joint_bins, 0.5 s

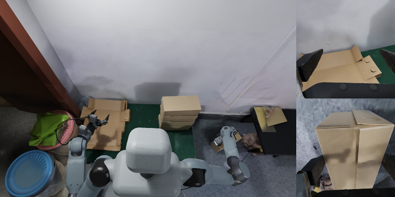R joints -52 30 5 62 -57 28 -53, 364 -662 113, 8 -25 -97, 89 45 -4, 91. L joints 101 -62 -72 -134 -39 33 26, 417 325 516, 92 -28 -29, -29 -96 1, 101. Camera -143 9 1606, 53 0 -85, 3 -100 2

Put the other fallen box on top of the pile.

144 152 140 121 144 70 78 212 128 128 128 128 128 128 128 255
